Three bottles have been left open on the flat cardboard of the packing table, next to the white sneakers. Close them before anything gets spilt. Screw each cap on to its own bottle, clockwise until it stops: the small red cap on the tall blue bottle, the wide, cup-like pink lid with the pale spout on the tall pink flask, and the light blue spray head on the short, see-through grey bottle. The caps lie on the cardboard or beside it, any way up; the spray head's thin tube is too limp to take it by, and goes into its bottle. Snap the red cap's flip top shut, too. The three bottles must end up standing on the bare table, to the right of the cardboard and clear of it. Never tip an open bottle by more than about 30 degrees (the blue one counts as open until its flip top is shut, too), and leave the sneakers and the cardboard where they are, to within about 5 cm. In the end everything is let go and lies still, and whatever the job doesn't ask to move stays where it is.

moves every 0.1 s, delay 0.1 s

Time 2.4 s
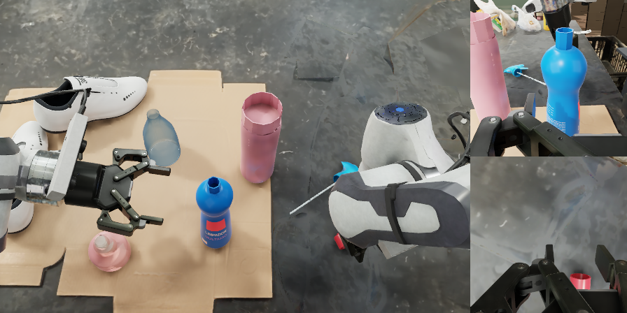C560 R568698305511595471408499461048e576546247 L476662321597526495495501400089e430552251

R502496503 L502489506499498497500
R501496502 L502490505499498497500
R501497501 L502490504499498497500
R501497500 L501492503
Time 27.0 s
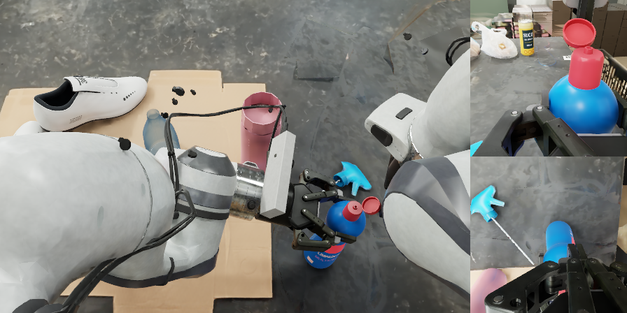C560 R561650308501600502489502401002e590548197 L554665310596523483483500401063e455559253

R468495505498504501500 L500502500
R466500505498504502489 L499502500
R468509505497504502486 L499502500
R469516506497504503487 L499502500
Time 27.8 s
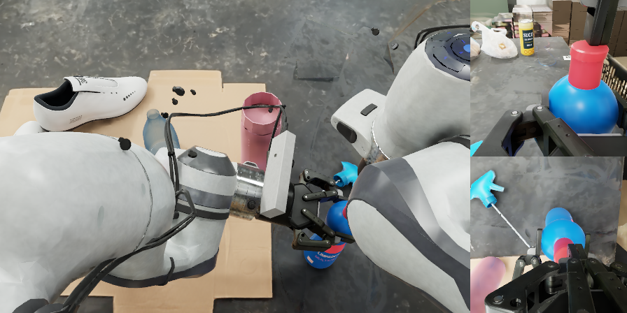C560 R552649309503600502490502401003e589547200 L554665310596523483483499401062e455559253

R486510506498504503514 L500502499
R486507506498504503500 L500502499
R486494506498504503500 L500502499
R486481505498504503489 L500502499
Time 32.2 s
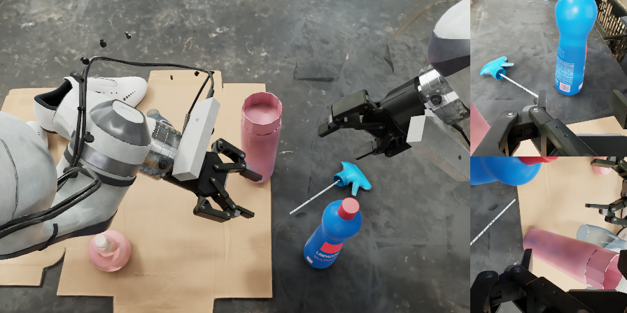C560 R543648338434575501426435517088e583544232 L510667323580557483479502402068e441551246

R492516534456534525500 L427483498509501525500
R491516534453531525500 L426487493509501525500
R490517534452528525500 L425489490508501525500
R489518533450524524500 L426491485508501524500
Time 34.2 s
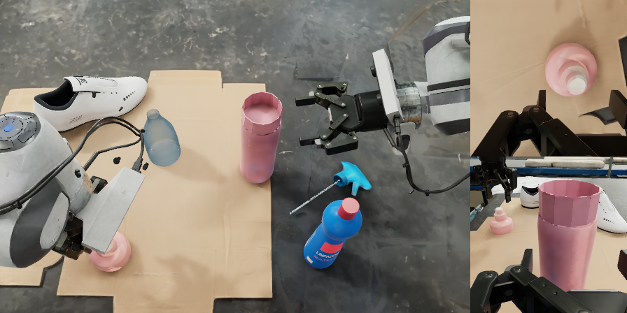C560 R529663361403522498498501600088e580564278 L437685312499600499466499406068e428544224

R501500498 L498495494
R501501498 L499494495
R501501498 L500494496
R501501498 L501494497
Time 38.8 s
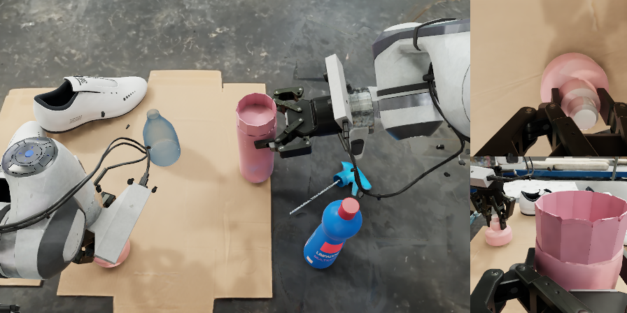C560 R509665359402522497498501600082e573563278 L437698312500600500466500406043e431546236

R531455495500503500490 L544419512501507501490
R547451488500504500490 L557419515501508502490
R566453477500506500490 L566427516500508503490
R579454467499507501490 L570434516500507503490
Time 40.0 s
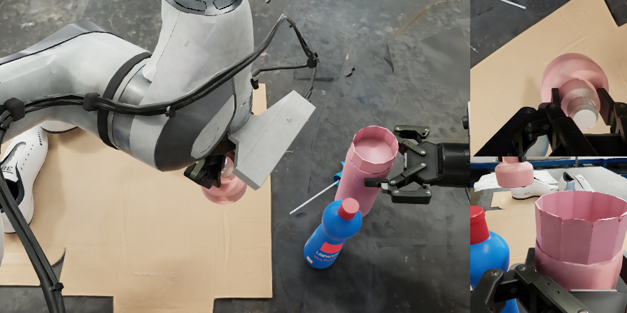C560 R560659335406526521522502597082e589549252 L501645324503600502443503418043e438545227

R531482443503503504490 L586464503498501503490
R524485448503502504490 L585464501498500504490
R516490459503500504490 L585466498499499504490
R511494468504499504490 L585468497500498505490
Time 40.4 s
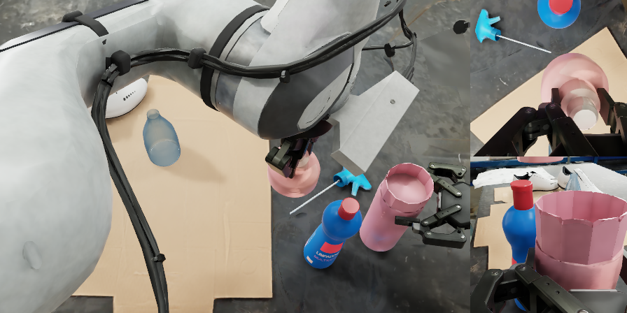C560 R571662319407526527529502596082e592547245 L529634322504600499439502421043e447549235

R505499479503497503490 L584472494501497505490
R503504487503497503490 L584475493502497506490
R503504492502496503490 L582484490502496505490
R504505495502497503490 L581492488503496505490
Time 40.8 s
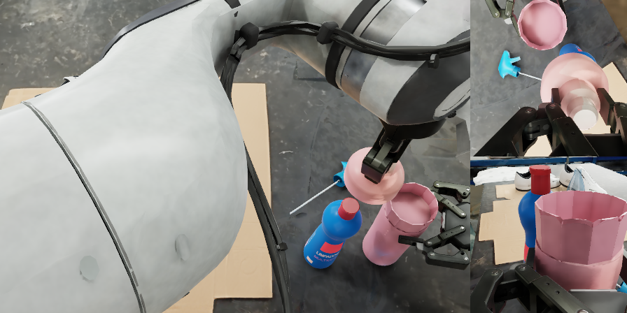C560 R572666313407524528529500596082e594547246 L560626314504600497437500422043e462558244

R504506496501497502490 L563511493503495505490
R504507497 L545526498503495505490
R504507497 L521532507503494504490
R504508497 L504530514503494504490
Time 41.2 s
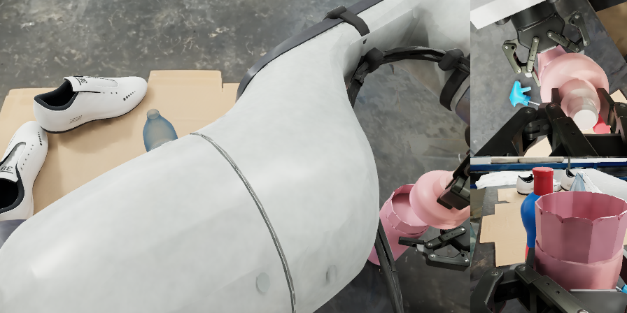C560 R572666313407522528528500596082e594548248 L580633307502600496437498423043e475568248

R504508497 L495515518504494503490
R504508497 L491502517505495502490
R504508497 L490494516505495502490
R504508497 L489494515505495502490
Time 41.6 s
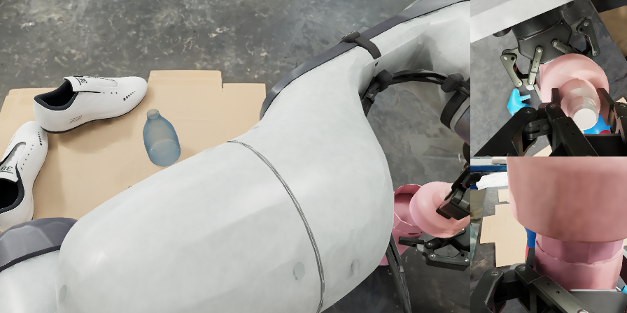C560 R572666313406522528528500596082e594548248 L581638308502600496437498422043e477571250

R504508497 L489494514505495503490
R504508497 L489494514505495503490
R504508497 L491494511504496502490
R504508497 L493494506502497501490
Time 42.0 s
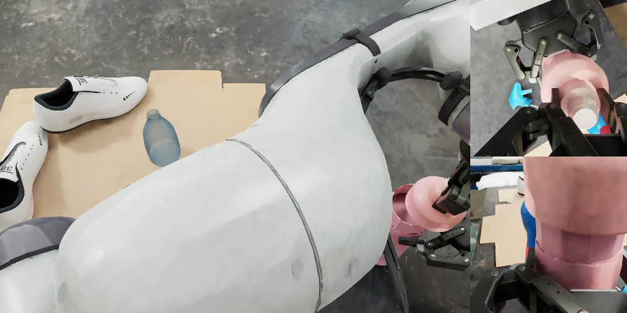C560 R572666313406522528528500596082e594548248 L580638310500600498439499421043e477571250

R504508497 L496494502
R504508497 L497496499
R504508497 L498498497
R504508497 L498500497
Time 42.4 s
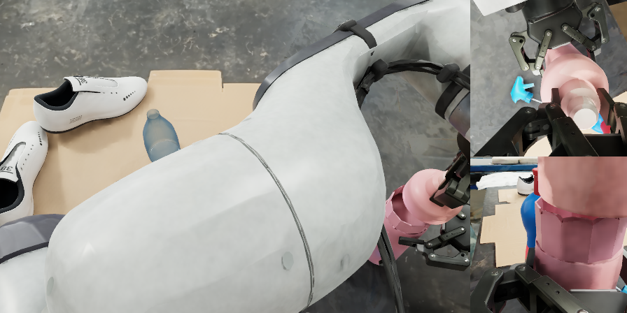C560 R572666313406522528528500596082e594548248 L579637312501600500441501419043e476570250

R504508497 L497501497
R504508497 L497501498
R504508497 L497501499
R504508497 L498501499
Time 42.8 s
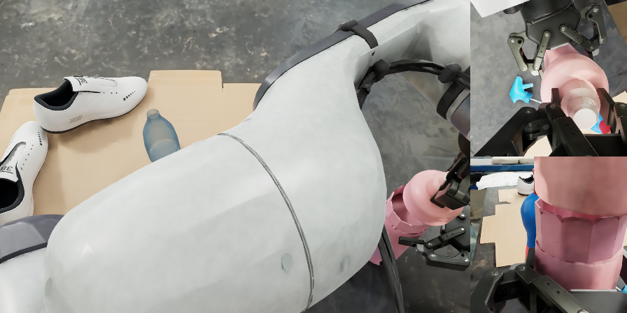C560 R572666313406522528528500596082e594548248 L579637311500600500441500419043e476570250

R504508497
R504508497
R504508497
R504508497
R504508497
R507507498499499502490 L501501501
R509506500499499504490 L503502503
R511504501499499506490 L505504504
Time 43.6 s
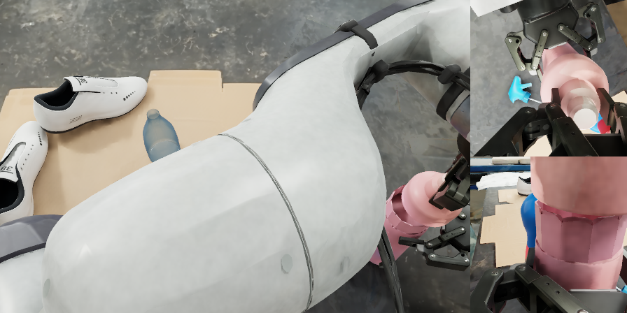C560 R572666313406522528528500596082e595548249 L578637311500600500441499419043e476570250

R513503502498500508490 L506505505
R512503502499500507490 L508506506
R510502501499499506490 L509508507
R507502501499499504490 L509508507
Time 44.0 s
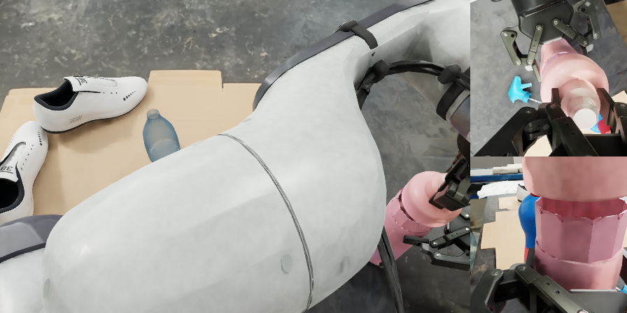C560 R574666314405516528529503596082e596550254 L578637311500600500441499419043e476570250

R505502500 L509507507
R504502500 L509506507
R504502500 L509506507
R504502500 L509505507
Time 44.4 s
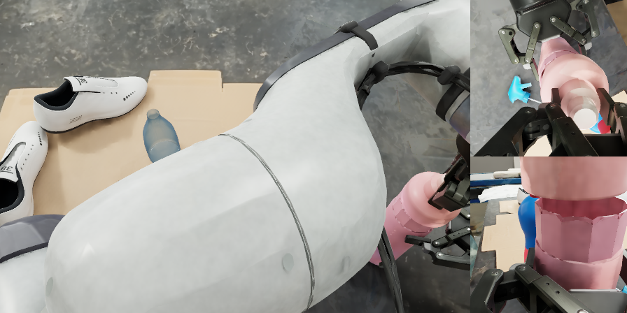C560 R575666314405515528529503596082e597551256 L578637311499600499441499419043e476570250

R504502500 L509505507
R503502500 L509504506
R503502499 L509501505
R502502499 L507497503
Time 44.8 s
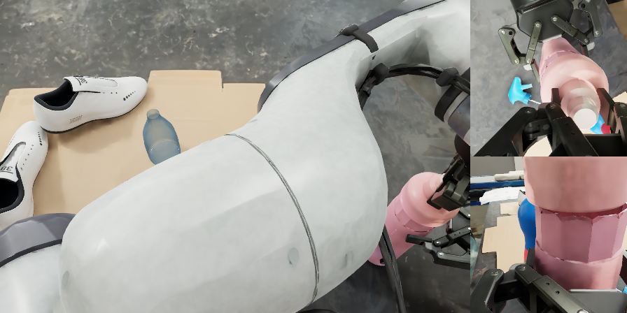C560 R575666314405513527528504596082e597552257 L579640312499600499441499419043e477572251

R502502499 L504495501
R502502499 L501494500
R502502499 L499496499
R502502499 L498498499
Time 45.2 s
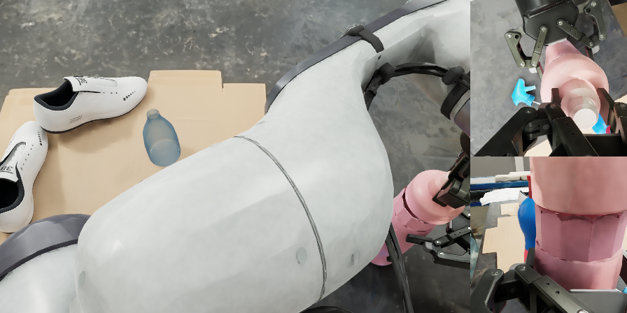C560 R575666314405513527528504596082e597552257 L581639313500600500441500419043e479574252

R502502499 L497500499
R502502499 L497501500
R502502499 L497501499
R502502499 L498500499
R502502499 L498500498
R502502499 L498500498
R502502499 L498500498
R502502499 L498500499
R502502499
R502502499
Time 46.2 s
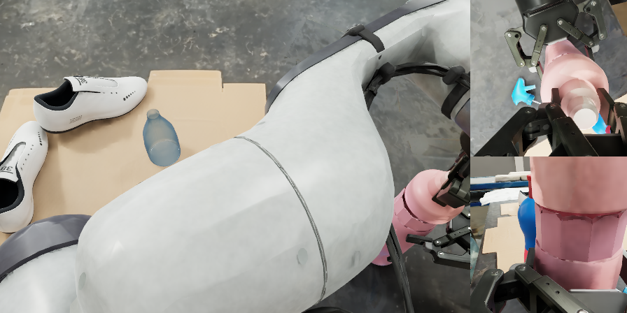C560 R575666314405513527528504596082e597552257 L581639313500600500441499419043e479574252

R502502499 L499498499
R502502499 L499498499
R502502499
R502502499
R502502499
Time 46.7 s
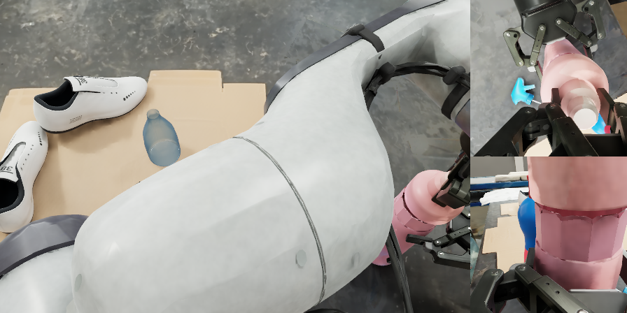C560 R575666314405513527528504596082e597552257 L581639312500600500441499419043e478573251

R502502499
R502502499 L501501501
R502502499 L501501502
R502502499 L501501502
R502502499 L501501502
R502502499 L500502502
R502502499 L499503502
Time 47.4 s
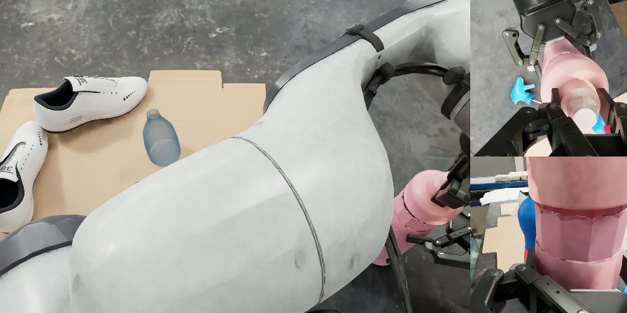C560 R575666314405513527528504596082e597552257 L580639312499600500441499419043e478573251

R502502499 L499503502
R502502499 L499501501
R502502499
R502502499
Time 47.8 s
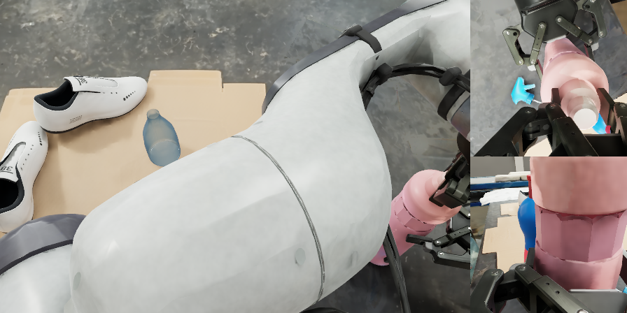C560 R575666314405513527528504596082e597552257 L580639313500600500441500419043e478573251

R502502499 L500504500
R502502499 L500508500
R502502499 L499514499
R502502499 L499518499
R502502499 L501522500
R502502499 L501524500
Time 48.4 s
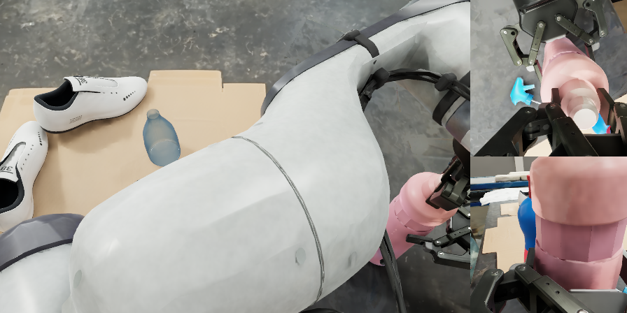C560 R575666314405513527528504596082e597552257 L580642313499600500441500419043e478572251

R502502499 L502522500
R502502499 L502521500
R502502499 L502516500
R502502499 L502514500
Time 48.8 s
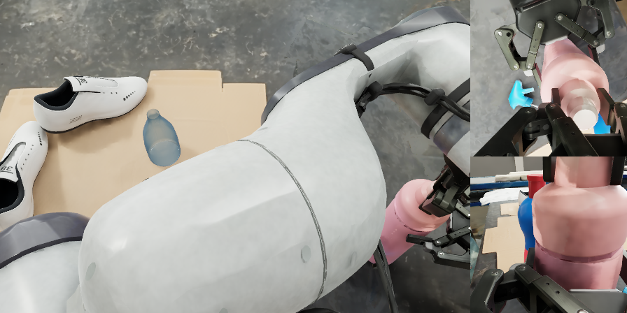C560 R575666314405513527528504596082e597552257 L579648313500600500441500420043e477572251

R502502499 L502514499499523500490
R502502499 L501514499499547500490
R502502499 L501514499499565500490
R502502499 L500514499500573500490
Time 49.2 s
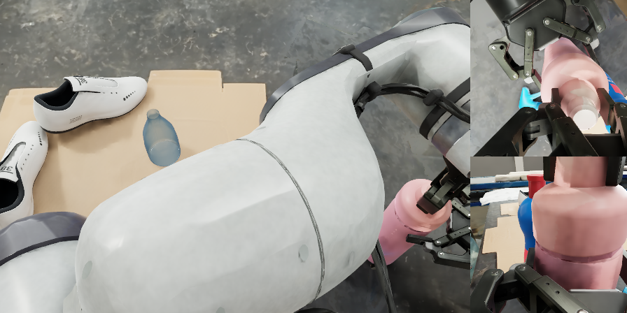C560 R575666314405513527528504596082e597552257 L579648313500600500421500439043e477572252

R502502499 L500514499500576500490
R502502499 L500514499500577500490
R502502499 L500512499500577500490
R502502499 L500507500500577500490
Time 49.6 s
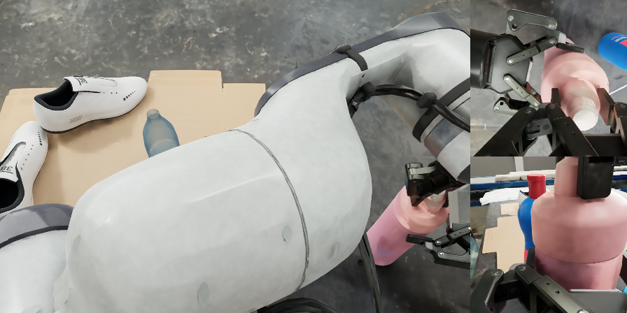C560 R575666314405513527528504596082e597552257 L579649313500600500401500514043e475571253

R502502499 L500507500500577500490
R502502499 L500507501500577500490
R502502499 L500507501499554500490
R502502499 L501507500499530501490
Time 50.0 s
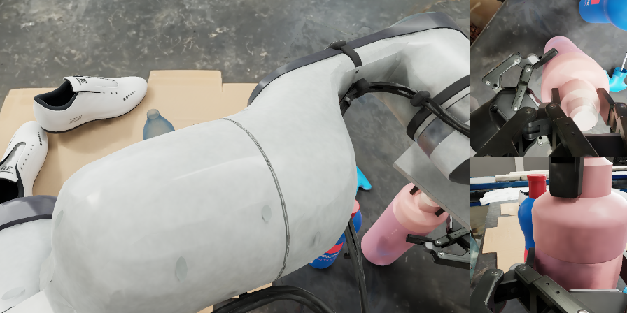C560 R575666314405513527528504596082e597552257 L578649313501600501441500581043e473571255

R502502499 L501507500499512501490
R502502499 L502507500499505501490
R502502499 L501507500
R502502499 L501507500
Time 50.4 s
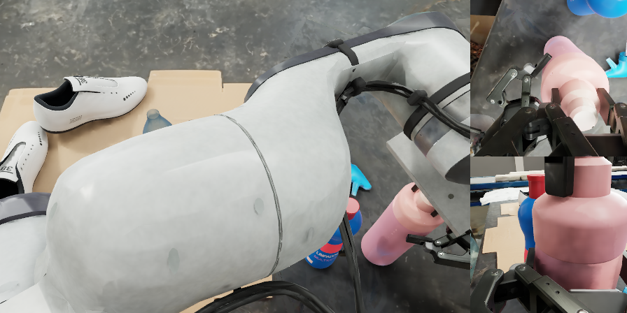C560 R575666314405513527528504596082e597552257 L578649313501600501456500590043e472571256

R502502499 L501507500
R502502499 L501507500
R502502499 L501507500
R502502499 L501507500
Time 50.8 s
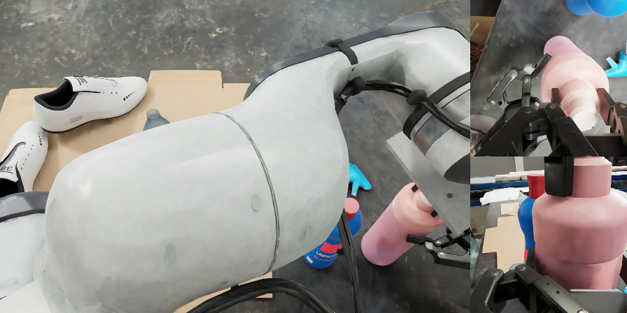C560 R575666314405513527528504596082e597552257 L578649313501600501457500590043e472571256

R502502499 L501507500
R502502499 L501507500
R502502499 L501507500
R502502499 L501507500499513501490
R502502499 L501507500499527501490
R502502499 L501507501499538501490
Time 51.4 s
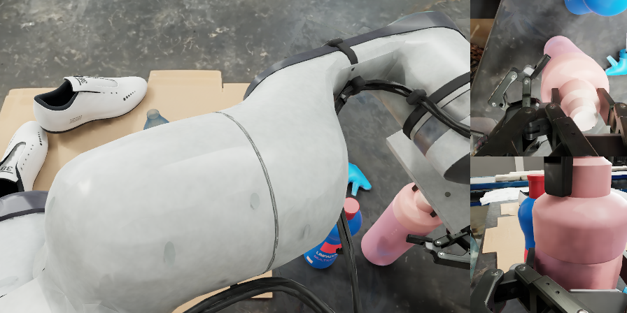C560 R575666314405513527528504596082e597552257 L578649313501600501463500593043e472571256

R502502499 L500507501499543501490
R502502499 L500507501499545500490
R502502499 L500507501499545500490
R502502500 L500507501499532500490
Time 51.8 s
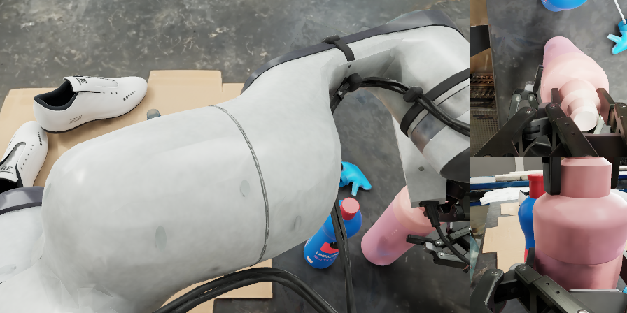C560 R575666314405513527528504596082e597552257 L578649313501600500507500600043e471571258

R502502500 L500506501499518501490
R501502500 L500506500499510501490
R501502500 L501506500500506501490
R501502500 L501507500499504501490
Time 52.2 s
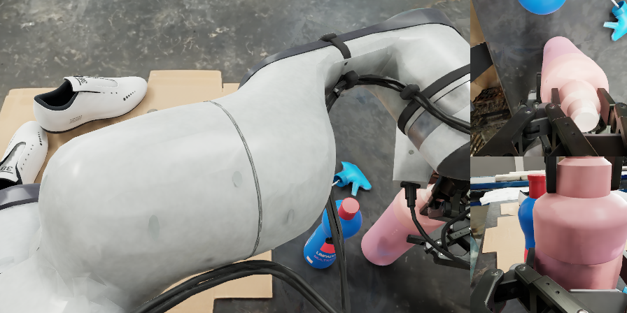C560 R575666314405513527528504596082e597552257 L578649313501600500525500597043e470572259

R501502499 L501507500499503501490
R501502500 L501506500
R501502500 L501506500
R501502499 L501506500
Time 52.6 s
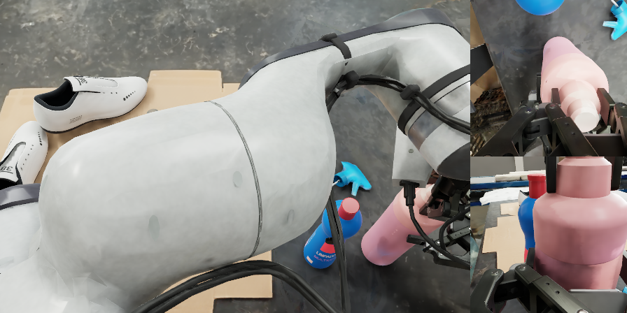C560 R575666314405513527528504596082e597552257 L578649313501600500526500596043e470572259

R501502500 L501506500
R501502500 L501506500
R501502500 L501506500
R501502500 L501507500
R501502500 L501506500499515501490
R501502499 L501506500499528501490
R501502500 L501507501499538500490
R501502500 L502507500498542500490
R501502500 L502507500498531500490
